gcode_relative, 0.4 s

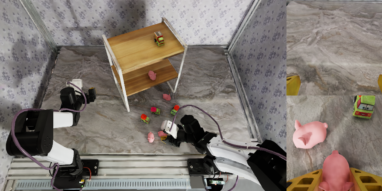R 148 -103 16, 26 72 -64, 94 -35 0, 26. L 380 321 69, 89 2 -45, 4 -100 2, 93. Camera -112 -4 852, 50 0 -86, -1 -100 -1

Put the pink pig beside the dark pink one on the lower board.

T1 G91 G1 X0.0 Y0.0 Z0.0 A0.0 B0.0 C0.0 S14.8
